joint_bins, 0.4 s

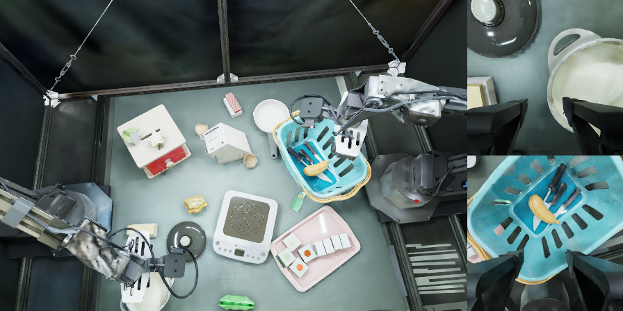R joints -20 -23 28 -1 84 2, 80 -252 203, 1 0 -100, 94 -35 1, 44. L joints -35 -6 41 0 57 -31, -148 259 67, 2 3 -100, -100 9 -2, 37. Camera -202 22 878, 38 -2 -93, -9 -100 -2

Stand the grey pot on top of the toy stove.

128 128 128 128 128 128 182 127 136 134 129 109 127 143
